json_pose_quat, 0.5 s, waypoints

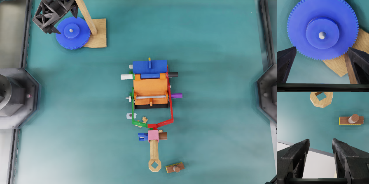R -277 -42 154, 45 21 -87, 26 -96 -9, 31. L 241 263 88, 2 1 -100, 73 -68 0, 68. Camera -156 -7 792, 22 4 -97, 0 -100 -5
{"right": {"position": [-0.277, -0.042, 0.154], "rotation": [0.079, -0.960, -0.116, -0.244], "gripper": 0.031}, "left": {"position": [0.241, 0.263, 0.088], "rotation": [0.002, -0.916, -0.401, -0.010], "gripper": 0.068}}

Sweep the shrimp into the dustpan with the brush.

{"right": {"position": [-0.265, -0.079, 0.115], "rotation": [0.064, -0.929, -0.110, -0.349], "gripper": 0.030}, "left": {"rotation": [0.001, -0.916, -0.400, -0.010]}}
